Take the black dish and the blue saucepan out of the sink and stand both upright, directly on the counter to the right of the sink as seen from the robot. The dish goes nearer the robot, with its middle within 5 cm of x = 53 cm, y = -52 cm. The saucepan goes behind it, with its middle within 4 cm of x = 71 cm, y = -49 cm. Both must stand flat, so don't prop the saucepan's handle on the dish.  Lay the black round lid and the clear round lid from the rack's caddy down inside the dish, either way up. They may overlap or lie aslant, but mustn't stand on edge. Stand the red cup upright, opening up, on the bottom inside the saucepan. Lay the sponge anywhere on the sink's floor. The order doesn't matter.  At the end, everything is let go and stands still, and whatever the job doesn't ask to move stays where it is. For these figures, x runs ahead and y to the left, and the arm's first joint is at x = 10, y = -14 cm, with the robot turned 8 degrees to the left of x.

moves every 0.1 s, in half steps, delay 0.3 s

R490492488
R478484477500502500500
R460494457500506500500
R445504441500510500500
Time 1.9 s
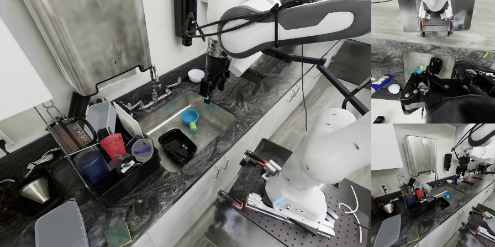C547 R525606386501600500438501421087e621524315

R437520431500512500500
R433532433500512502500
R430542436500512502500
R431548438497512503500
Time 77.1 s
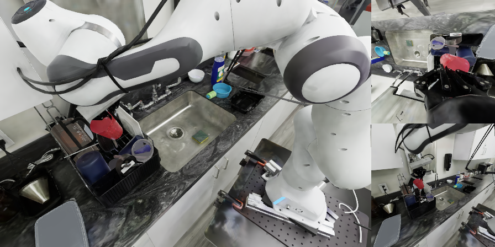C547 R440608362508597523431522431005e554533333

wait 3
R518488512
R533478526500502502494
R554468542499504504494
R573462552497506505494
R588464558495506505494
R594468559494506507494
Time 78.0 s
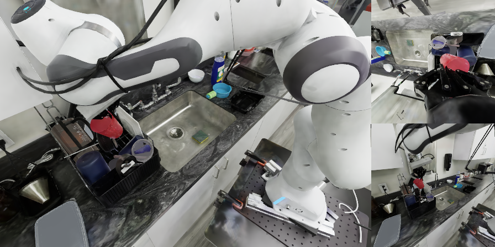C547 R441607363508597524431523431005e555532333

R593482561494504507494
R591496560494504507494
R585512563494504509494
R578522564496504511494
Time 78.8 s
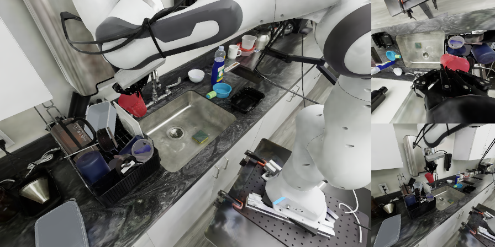C547 R461600383508597521425520437005e572524338

R569536562495504513494
R567536561495504513494
R567536561495504513494
R565538561497504514494
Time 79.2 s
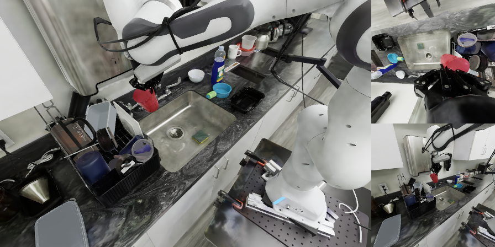C547 R471605394507598519422517440005e578522340

R565538561497504514494
R563538560497504514494
R563536560497504514494
R563536560497506514494
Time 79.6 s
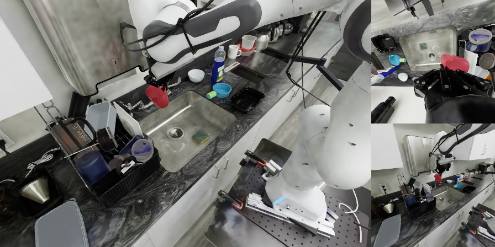C547 R480609405505598517420515442005e583521341

R563536560497506514494
R561536560495506513494
R559536558495506513494
R557536557495506515494
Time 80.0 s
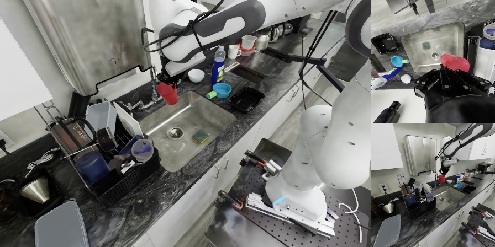C547 R489615415504599516418513445005e586521343

R555536557495506515494
R553538556495506515494
R553538558495506515494
R551540560495508515494
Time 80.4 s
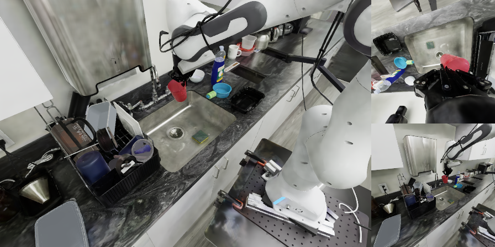C547 R499619426503599515416511447005e588521344

R550542564497508516494
R549544568497508514494
R549544570497508514494
R549544570497508514494
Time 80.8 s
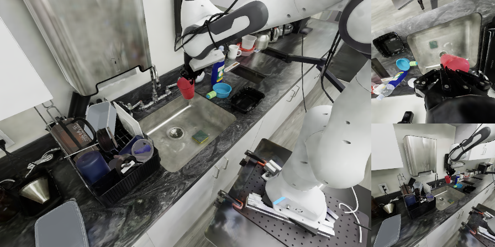C547 R508624436501599513414507449005e589521346

R550544572499508512494
R550542574499510512494
R549542576499510512494
R548540580499510512494
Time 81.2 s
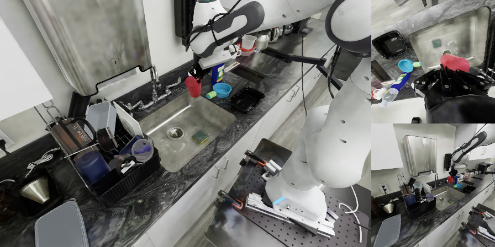C547 R517629445498599511412503452005e587522349

R550538584500510510494
R551538587502510509494
R551538588502510509495
R551540588502510509494
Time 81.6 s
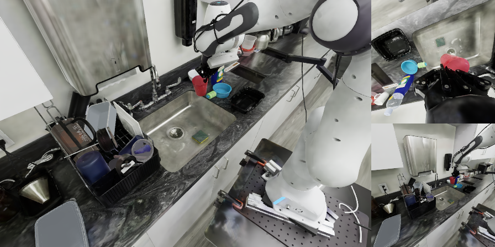C547 R526634454495599509411499455005e583523352

R552540591502510509494
R554538591502510509494
R554538593502510509494
R554538591502510509494
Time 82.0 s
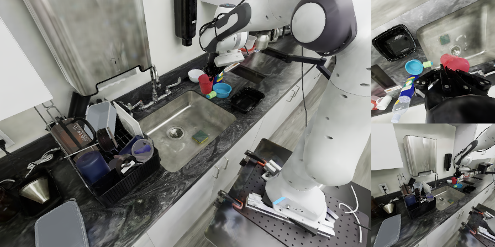C547 R534639464493599507409497458005e579526358

R553540589500510508494
R553542587500510508494
R552542585498512508494
R552542583498512508494
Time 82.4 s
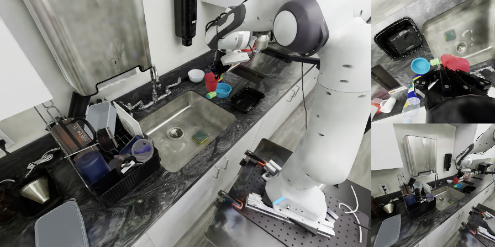C547 R543644476491599507408494462005e575530365

R552544583496512509494
R552544583496512511494
R552546583496512511494
R552548583498512510494
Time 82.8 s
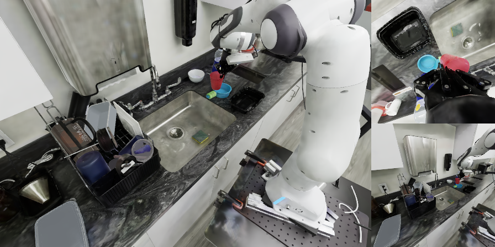C547 R552650486489599507406492466005e572536374

R548552580498510508495
R543556575498508508495
R530562560500508508495
R521566545500506508494
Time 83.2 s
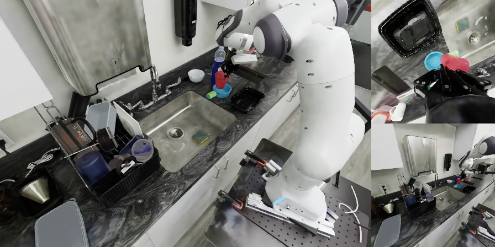C547 R560656496487599506405489470005e572543383

R510550531501506506495
R503544523501504506495
R502536521503504507495
R502532519505506507495
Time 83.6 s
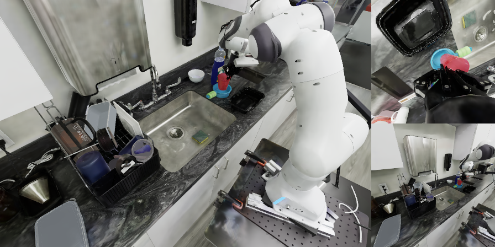C547 R565664503486599504405488472005e572550391

R504530519505506507495
R506528520505506505495
R508526520507506506495
R508522522507506506495
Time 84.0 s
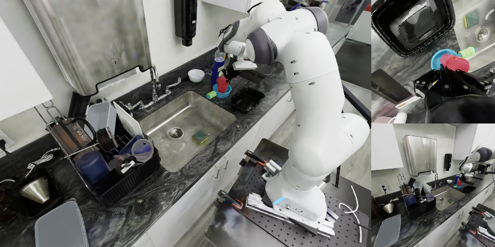C547 R565670503486599503405487472005e572554393

R508522522507506506495
R508522522507506506495
R508518522509506506495
R508512520509506504495
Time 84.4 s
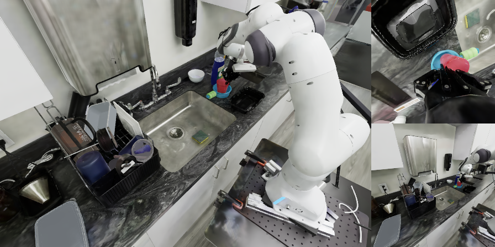C547 R564673503486599502405487472005e571555394

R508508520509506504495
R508504518507506506495
R508504518507506506495
R508504518507506506495
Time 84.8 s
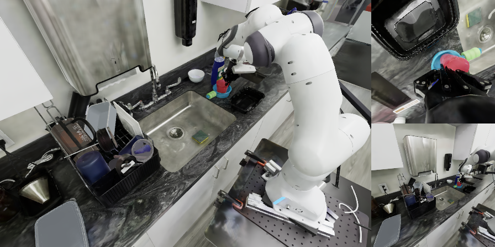C547 R564675503486599502405487472005e571556395

R509504514505506503495
R507504508
hold
hold
